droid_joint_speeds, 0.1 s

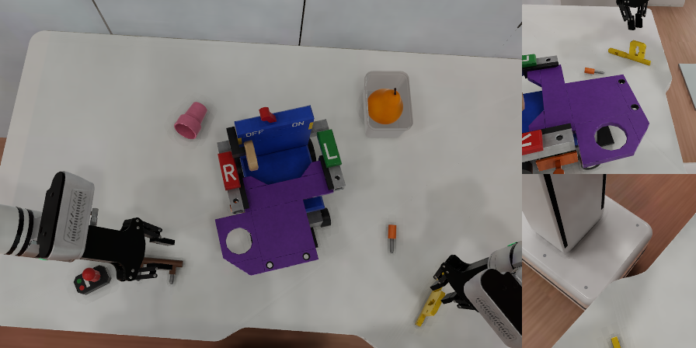R joints 27 59 -130 -95 -84 -69 76, 224 -268 118, -13 27 -95, 78 62 8, 21. L joints -14 -89 86 85 89 95 -99, 265 168 177, -2 -71 -71, -100 3 0, 32. Camera 160 18 920, 30 1 -95, 2 -100 0

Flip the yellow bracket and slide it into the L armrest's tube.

[0.36, 0.14, -0.16, 0.24, -0.08, -0.33, -0.55, 0.64, 0.00, 0.00, 0.00, 0.00, 0.00, 0.00, 0.00, 0.47]
